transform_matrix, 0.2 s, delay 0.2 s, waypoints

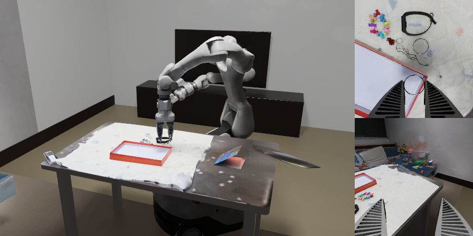R 354 -244 157, 93 4 -37, 3 -100 -1, 119. L 469 187 83, 0 0 -100, -99 16 0, 45. Camera 955 1754 808, -32 -88 -34, -94 34 0
right matrix: 0.372 0.033 0.928 0.354 0.000 -0.999 0.036 -0.244 0.928 -0.013 -0.371 0.157; gripper: 0.119
left matrix: -0.162 -0.987 -0.004 0.469 -0.987 0.162 0.001 0.187 -0.001 0.004 -1.000 0.083; gripper: 0.045

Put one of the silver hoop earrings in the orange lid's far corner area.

left matrix: -0.167 -0.986 0.003 0.517 -0.986 0.167 0.000 0.233 -0.001 -0.003 -1.000 0.083; gripper: 0.039
